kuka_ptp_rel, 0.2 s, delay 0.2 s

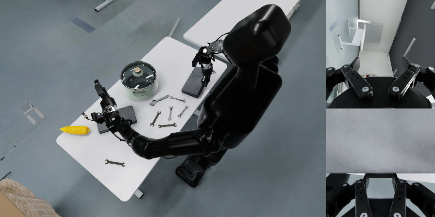R joints 62 -44 -1 83 -41 57 -44, 273 -306 51, -19 -4 -98, 23 -97 0, 48. L joints -49 21 -34 -37 17 -22 -28, 633 261 287, 92 -36 12, -5 18 98, 87. Camera -53 507 1113, 34 -37 -86, -75 -66 -1

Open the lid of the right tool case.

R: PTP_REL {A1 0.28, A2 0.00, A3 -0.41, A4 0.00, A5 -0.13, A6 -0.11, A7 0.35}
R: GRIP(4.3)
